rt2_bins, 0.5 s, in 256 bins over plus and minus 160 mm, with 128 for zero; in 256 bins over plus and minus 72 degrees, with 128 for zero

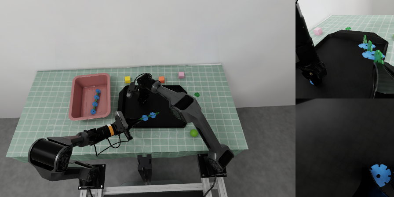R 397 19 16, 4 7 -100, 93 -36 1, 31. L 212 55 147, 39 -87 -30, -92 -37 -13, 1. Camera -111 20 932, 49 -3 -87, -8 -100 -1

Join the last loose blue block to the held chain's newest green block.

0 127 123 161 132 124 135 192 128 128 128 128 128 128 255
